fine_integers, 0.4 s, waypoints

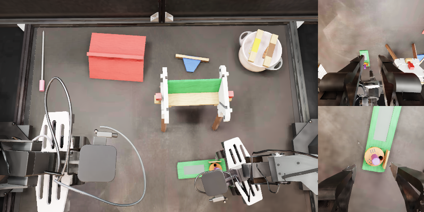R -38 -166 41, -7 25 -97, 95 31 1, 55. L -2 140 242, 0 -30 -95, 100 0 0, 21. Camera 4 -1 705, 20 1 -98, -1 -100 -1
-3845,-16573,4100,-17141,-23713,-2445,5479,-222,14023,24228,20553,20565,-3158,2125

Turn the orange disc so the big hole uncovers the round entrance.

-3920,-16245,2218,-17122,-23739,-2441,5602,-222,14019,24242,20547,20567,-3153,2238
